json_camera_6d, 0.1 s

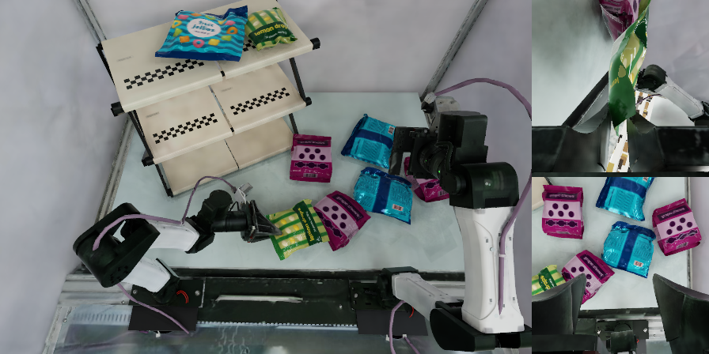R 327 -39 723, 5 -33 94, 100 3 -4, 83. L 27 154 901, 93 3 36, 32 -54 -78, 17. Camera 950, -2 -51 -86
{"right": {"position": [0.327, -0.039, 0.723], "rotation": [0.015, -0.943, -0.333, 0.999, 0.030, -0.042], "gripper": 0.083}, "left": {"position": [0.027, 0.154, 0.901], "rotation": [-0.174, -0.840, 0.514, 0.315, -0.542, -0.779], "gripper": 0.017}}

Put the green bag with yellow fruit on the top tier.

{"right": {"position": [0.327, -0.039, 0.723], "rotation": [0.014, -0.943, -0.332, 0.999, 0.030, -0.042], "gripper": 0.084}, "left": {"position": [0.027, 0.154, 0.899], "rotation": [-0.170, -0.841, 0.514, 0.311, -0.541, -0.782], "gripper": 0.000}}
